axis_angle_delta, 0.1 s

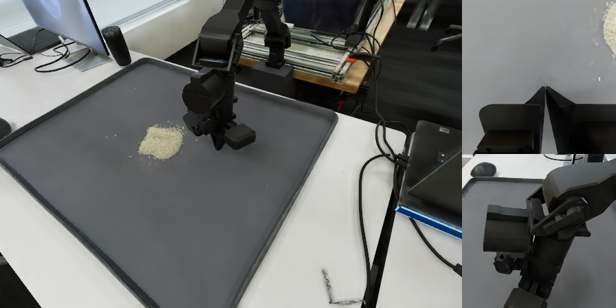R 496 92 37, 20 -3 -98, -27 -96 -2, 0. Camera 791 367 457, -51 -42 -75, -56 82 -7

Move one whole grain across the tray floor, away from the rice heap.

position: 0.7 5.1 0.0; rotation: -0.13 -0.19 0.97 11.4
